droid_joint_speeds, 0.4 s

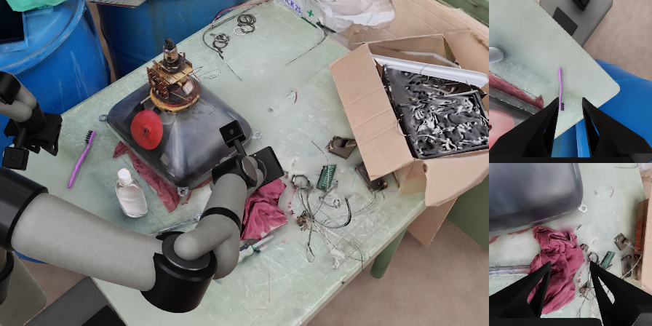R joints -62 53 -77 -96 34 24 -16, 505 -171 94, 46 32 -83, 86 -39 33, 65. L joints -99 76 -121 -132 -26 -2 -51, 215 185 117, 3 0 -100, -58 82 -1, 37. Camera 5 -628 1086, 41 41 -82, 70 -71 0

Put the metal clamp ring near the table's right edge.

[-0.05, -0.42, 0.04, 0.71, 0.98, 0.22, 0.44, 0.27, 0.00, 0.00, 0.00, 0.00, 0.00, 0.00, 0.00, 0.57]
